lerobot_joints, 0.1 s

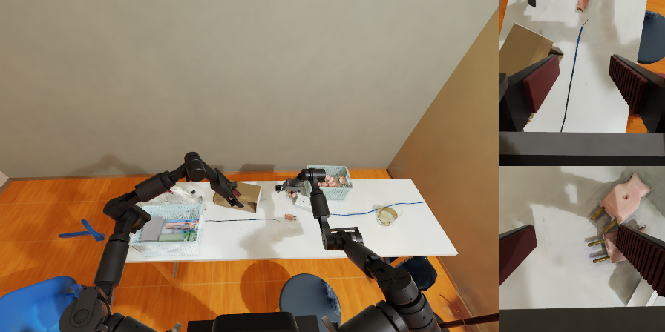R joints -45 85 116 -58 8 80 5, 739 -242 26, 37 12 -92, -2 -99 -14, 82. L joints -1 63 -33 -72 -93 80 11, 529 33 274, 6 -46 -88, -99 -17 2, 56. Camera -77 13 1198, 67 -3 -75, -4 -100 0
{"right_j1.pos": -44.8, "right_j2.pos": 84.9, "right_j3.pos": 115.9, "right_j4.pos": -58.4, "right_j5.pos": 8.2, "right_j6.pos": 79.7, "right_j7.pos": 4.6, "right_grip.pos": 96, "left_j1.pos": -1.3, "left_j2.pos": 63.4, "left_j3.pos": -33.0, "left_j4.pos": -71.9, "left_j5.pos": -92.7, "left_j6.pos": 79.7, "left_j7.pos": 10.8, "left_grip.pos": 66}

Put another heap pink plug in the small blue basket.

{"right_j1.pos": -44.0, "right_j2.pos": 85.4, "right_j3.pos": 115.6, "right_j4.pos": -57.5, "right_j5.pos": 7.5, "right_j6.pos": 80.4, "right_j7.pos": 5.5, "right_grip.pos": 96, "left_j1.pos": -1.0, "left_j2.pos": 63.4, "left_j3.pos": -33.2, "left_j4.pos": -71.3, "left_j5.pos": -93.0, "left_j6.pos": 79.6, "left_j7.pos": 11.9, "left_grip.pos": 68}
